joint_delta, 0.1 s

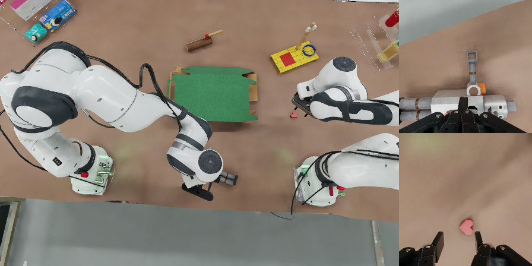R joints 30 -26 -15 -173 -10 143 -117, 265 -443 97, -7 -3 -100, 60 79 -7, 50. L joints -41 25 -55 -129 28 138 84, -59 -2 98, -3 2 -100, 32 95 1, 0. Camera -145 23 1114, 26 0 -96, 5 -100 1

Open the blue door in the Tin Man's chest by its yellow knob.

R500500500500500500500501 L508484516491514517499500
